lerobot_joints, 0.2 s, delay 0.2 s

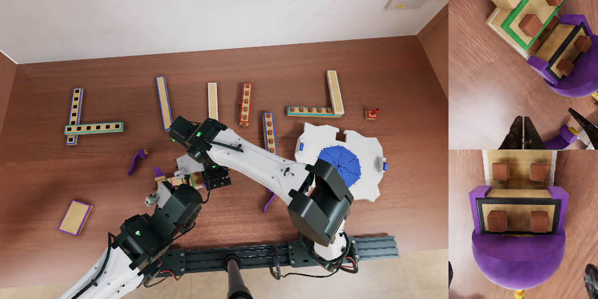R joints 49 118 96 -68 1 -51, 256 49 87, 1 -3 -100, 98 20 1, 96. L joints -46 47 30 -42 -6 -99, 161 107 100, 41 -29 -86, 71 -50 50, 0. Camera 72 31 786, 32 -2 -95, -7 -100 0
{"right_j1.pos": 49.3, "right_j2.pos": 117.7, "right_j3.pos": 96.2, "right_j4.pos": -68.5, "right_j5.pos": 1.4, "right_j6.pos": -51.2, "right_grip.pos": 99, "left_j1.pos": -46.3, "left_j2.pos": 47.4, "left_j3.pos": 29.6, "left_j4.pos": -41.9, "left_j5.pos": -6.0, "left_j6.pos": -99.4, "left_grip.pos": 0}

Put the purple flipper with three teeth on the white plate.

{"right_j1.pos": 41.4, "right_j2.pos": 102.5, "right_j3.pos": 84.5, "right_j4.pos": -66.3, "right_j5.pos": 1.4, "right_j6.pos": -41.9, "right_grip.pos": 100, "left_j1.pos": -49.3, "left_j2.pos": 51.3, "left_j3.pos": 33.2, "left_j4.pos": -40.2, "left_j5.pos": -8.4, "left_j6.pos": -95.5, "left_grip.pos": 16}
